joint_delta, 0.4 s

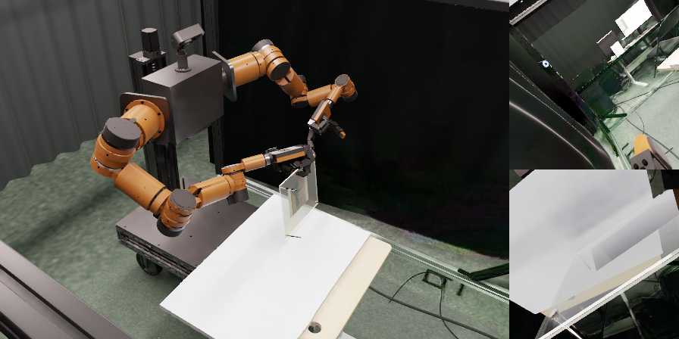R joints 155 -79 9 70 -53 -32 -88, 506 20 267, 34 1 -94, -89 -33 -32, 0, tips -101 -88 133, -88 -100 135, -55 -95 107, -37 -90 43, -19 -109 35. L joints -71 -54 -152 94 -108 -125 -16, 433 510 181, 93 1 -37, 1 -100 0, 151, tips -94 46 167, -183 208 115, -159 232 111, -37 91 43, -19 109 35. Camera 1210 -1358 1351, -46 68 -56, 83 56 0

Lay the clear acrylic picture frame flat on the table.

R493486510494506524469500t500500500i500500499m500500501l500500500 Li500500501m500500500r500500499l500500500
